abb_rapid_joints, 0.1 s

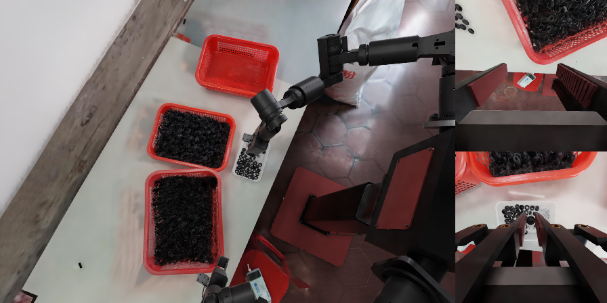R joints -26 88 62 -71 36 108 53, 465 -9 130, 14 2 -99, 11 -99 0, 17. L joints 49 71 -96 -112 -47 141 -50, 389 464 184, 4 -1 -100, 4 -100 2, 86. Camera 424 292 1245, 10 -22 -97, -91 -42 0
T_ROB_R: MoveAbsJ [-25.8,88.3,62.1,-71.0,35.9,107.7,52.6], vmax, fine, tool0;
T_ROB_R: g_MoveTo 16.7;
T_ROB_L: MoveAbsJ [49.5,71.0,-96.1,-112.4,-47.0,141.2,-50.4], vmax, fine, tool0;
T_ROB_L: g_MoveTo 85.6;

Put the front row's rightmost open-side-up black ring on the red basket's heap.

T_ROB_R: MoveAbsJ [-24.4,88.4,62.1,-68.9,35.2,106.8,51.5], vmax, fine, tool0;
T_ROB_R: g_MoveTo 11.6;
T_ROB_L: MoveAbsJ [49.9,71.0,-96.2,-112.7,-47.0,141.2,-50.3], vmax, fine, tool0;
